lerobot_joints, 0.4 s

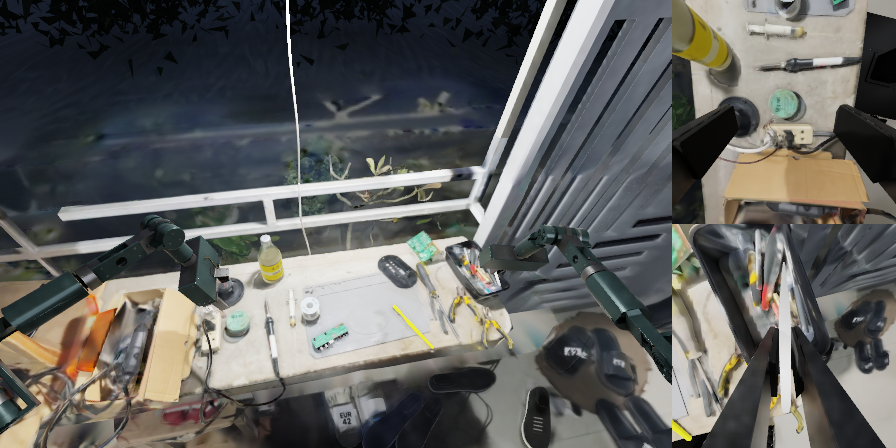R joints -52 66 72 -41 31 56 -3, 714 -499 121, 34 -4 -94, -9 -100 1, 9. L joints -118 -69 136 -81 -45 76 42, 589 307 188, 6 -26 -96, -98 -22 0, 80. Torso joints 168. Base. Camera 107 1 935, 71 0 -71, 0 -100 0
{"right_j1.pos": -52.2, "right_j2.pos": 66.2, "right_j3.pos": 72.3, "right_j4.pos": -40.5, "right_j5.pos": 30.9, "right_j6.pos": 56.5, "right_j7.pos": -2.8, "right_grip.pos": 11, "left_j1.pos": -118.4, "left_j2.pos": -68.5, "left_j3.pos": 135.8, "left_j4.pos": -80.5, "left_j5.pos": -44.5, "left_j6.pos": 76.4, "left_j7.pos": 42.1, "left_grip.pos": 100, "t1.pos": 168.0, "forward.pos": 0.0, "left.pos": 0.0, "turn_left.pos": 0.0}

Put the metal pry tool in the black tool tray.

{"right_j1.pos": -48.2, "right_j2.pos": 69.3, "right_j3.pos": 74.5, "right_j4.pos": -28.1, "right_j5.pos": 30.8, "right_j6.pos": 49.9, "right_j7.pos": -9.2, "right_grip.pos": 3, "left_j1.pos": -118.4, "left_j2.pos": -68.5, "left_j3.pos": 135.8, "left_j4.pos": -80.5, "left_j5.pos": -44.5, "left_j6.pos": 76.4, "left_j7.pos": 42.1, "left_grip.pos": 99, "t1.pos": 168.0, "forward.pos": 0.0, "left.pos": 0.0, "turn_left.pos": 0.0}
